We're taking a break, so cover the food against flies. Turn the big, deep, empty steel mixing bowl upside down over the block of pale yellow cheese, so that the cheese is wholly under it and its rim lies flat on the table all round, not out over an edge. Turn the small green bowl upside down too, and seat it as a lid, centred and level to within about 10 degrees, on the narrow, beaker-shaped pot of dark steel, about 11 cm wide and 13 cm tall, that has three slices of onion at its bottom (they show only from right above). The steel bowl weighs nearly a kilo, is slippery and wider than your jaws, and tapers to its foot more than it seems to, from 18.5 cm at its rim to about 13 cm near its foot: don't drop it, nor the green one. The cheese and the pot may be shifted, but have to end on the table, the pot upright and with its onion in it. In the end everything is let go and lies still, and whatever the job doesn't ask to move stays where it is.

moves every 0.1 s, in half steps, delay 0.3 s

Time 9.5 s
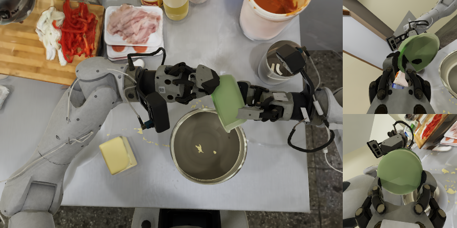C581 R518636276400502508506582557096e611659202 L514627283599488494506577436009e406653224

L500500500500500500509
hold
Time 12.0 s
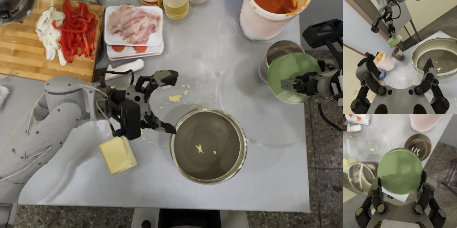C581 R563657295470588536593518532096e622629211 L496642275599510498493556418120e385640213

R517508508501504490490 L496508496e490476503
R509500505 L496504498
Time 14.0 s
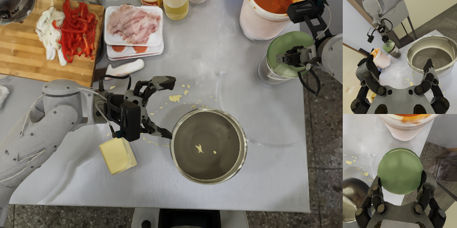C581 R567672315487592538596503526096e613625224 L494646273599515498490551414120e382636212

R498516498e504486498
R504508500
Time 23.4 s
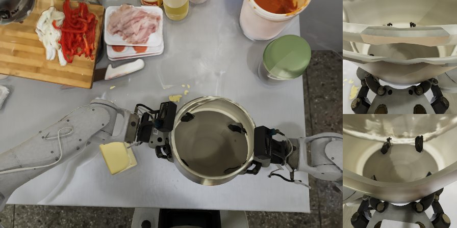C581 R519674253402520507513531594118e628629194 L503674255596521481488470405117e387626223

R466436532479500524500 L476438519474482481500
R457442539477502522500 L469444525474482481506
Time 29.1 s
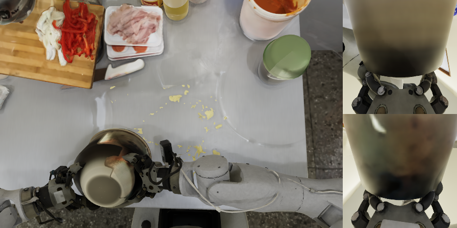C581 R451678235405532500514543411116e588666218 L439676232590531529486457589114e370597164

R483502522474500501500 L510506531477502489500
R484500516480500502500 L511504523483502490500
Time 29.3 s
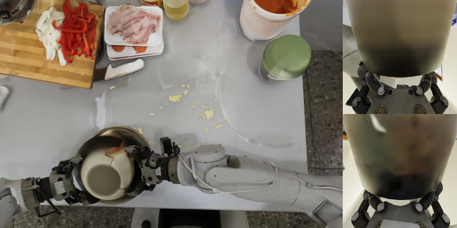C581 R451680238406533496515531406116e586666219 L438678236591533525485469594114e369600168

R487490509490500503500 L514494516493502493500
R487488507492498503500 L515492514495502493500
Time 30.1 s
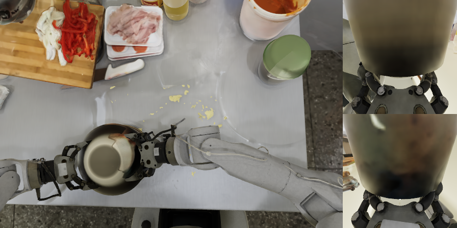C581 R449686245407535488515506401116e581667221 L438684243592535517484494599114e367607177

R488484501495500505500 L515490508497502494500
R488480499 L515486506
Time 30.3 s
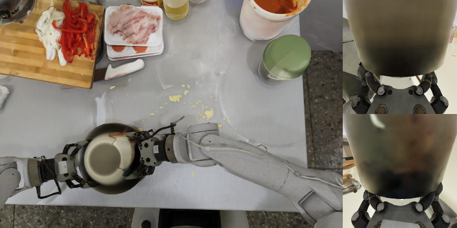C581 R449687246407535486515502401116e580667222 L437685244592535516484498599114e367608178

R488478497 L514484504
R488478497 L514484502
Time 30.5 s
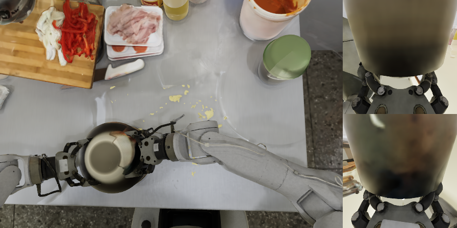C581 R449688246407535486515500401116e579667222 L437686244593535515484500599114e367609179

R488478497 L514484502
R488478497 L516484502
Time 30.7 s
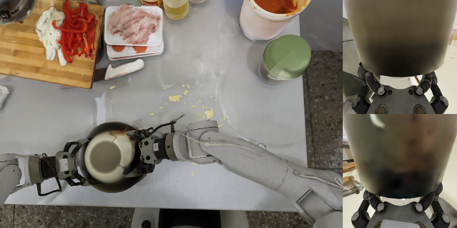C581 R449688247407535486515500401116e579667222 L437686245593535515484500599114e367609179

R488478497 L516484502
R488478497 L514484502
R488480497 L514486502
R488482497 L514488502
R490486497 L514492502
R493488495 L512496501
R495488495500498504514 L508496499501502494514
R498488496500498504506 L506494499500502496506
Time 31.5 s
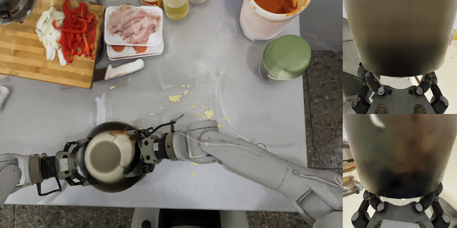C581 R449688247407535486515500401116e579667222 L437686245593535515484500599114e367609179

R510492499 L490498499500500500505
R520496504 L478498497
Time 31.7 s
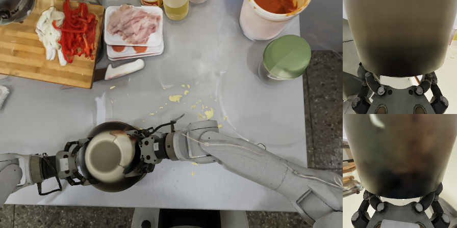C581 R449688247407534486515500401116e579667221 L438686245593533515484500599115e367610180

R537484510 L460486497
R549472512 L448476494
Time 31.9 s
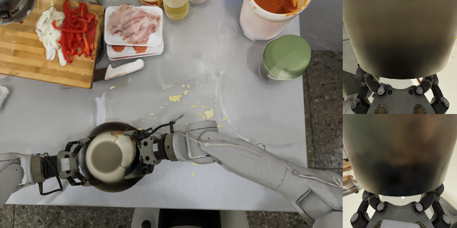C581 R449687246407533485516500401120e580667221 L438685244594532514485500599119e367610180

R559458515 L438460497
R563450515 L436450497
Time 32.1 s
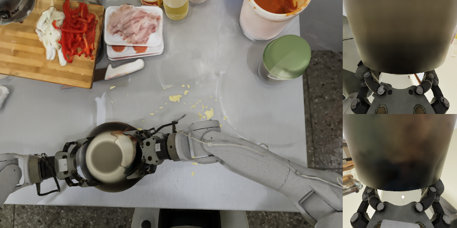C581 R451686246407533485516499401120e581666221 L436685244594532514485501599120e367609179

R562446517 L436448499
R562448517 L436450497
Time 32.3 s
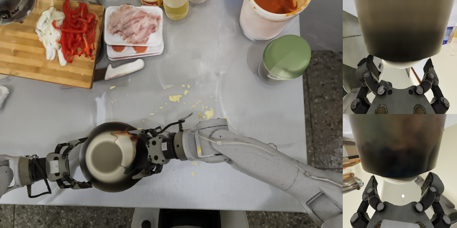C581 R456683246407533485516499401120e586665221 L431681243594532514485501599120e367607177

R547462513 L452464498
R531476512 L468478500
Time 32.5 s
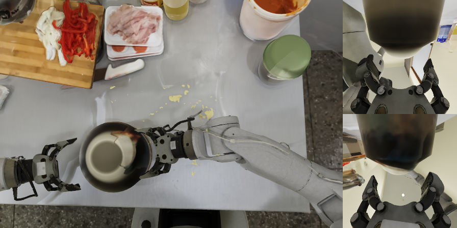C581 R462677247407532484516499401120e591662220 L425676242594532514485501599120e368605174

R515490506 L484490500
R507496505 L490496501e502490504
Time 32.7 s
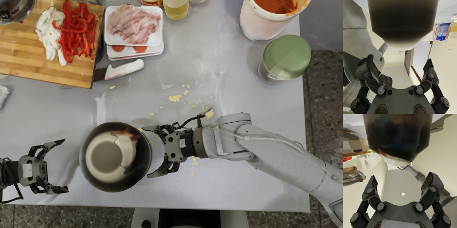C581 R467672248407533485516499401120e595659220 L420671241594532514485501599120e368603171

R504498502 L494498501e501490506
L496502500
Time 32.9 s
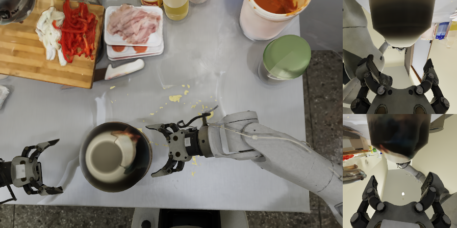C581 R469671249407533485516499401120e597658220 L418670241594532514485501599120e368602170

L496502500
L496500502
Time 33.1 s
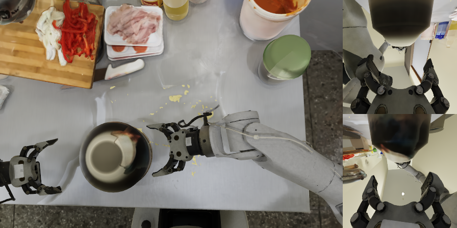C581 R470671249407533485516500401120e597658220 L417669241594532514485500599120e368601171

L496500502
hold
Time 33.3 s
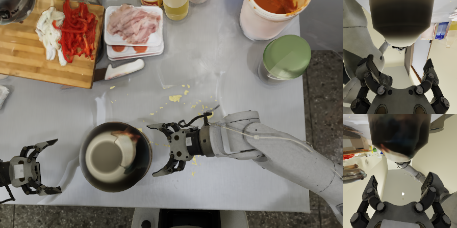C581 R470670249407533485516500401120e597658220 L417669241594532514485500599120e368601171

hold
hold
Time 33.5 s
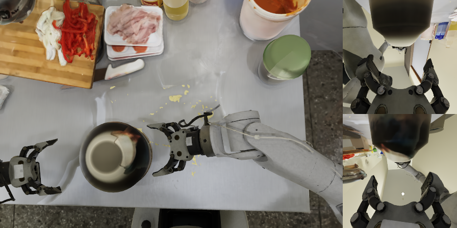C581 R470670249407533485516500401120e597658220 L417669241594532515484500599120e368601171

hold
hold
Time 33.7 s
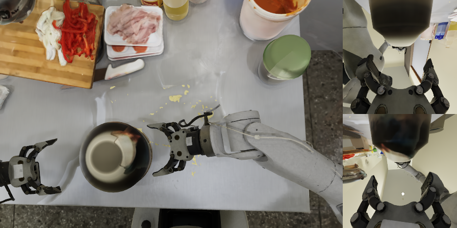C581 R470670250407533485516500401120e597658220 L417669241593532515484500599120e368601171

hold
hold
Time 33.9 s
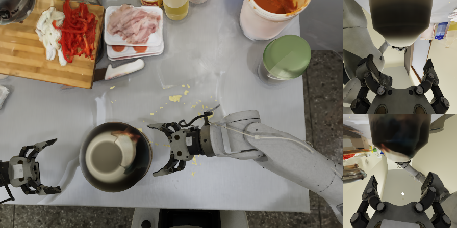C581 R470670250407533485516500401120e597658220 L417669241593532515484500599120e368600171

hold
hold
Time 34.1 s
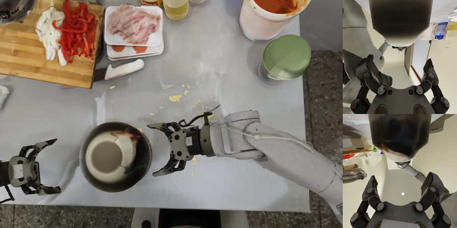C581 R470670250407533485515500401120e597658220 L417669241593532515484500599120e368600171

hold
hold
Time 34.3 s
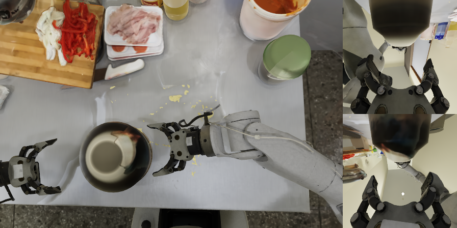C581 R470670250407533485515500401120e597658220 L417669241593532515484500599120e368600171

hold
hold
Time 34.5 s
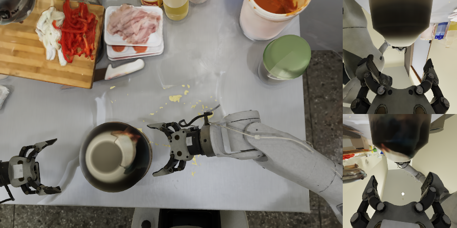C581 R470670250407533485516500401120e597658220 L417669241593532515484500599120e368600171

hold
hold
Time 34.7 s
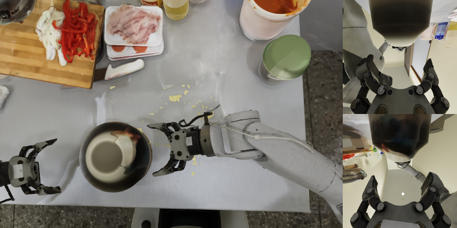C581 R470670250407533485516500401120e597658220 L417669241593532515484500599120e368600171

done
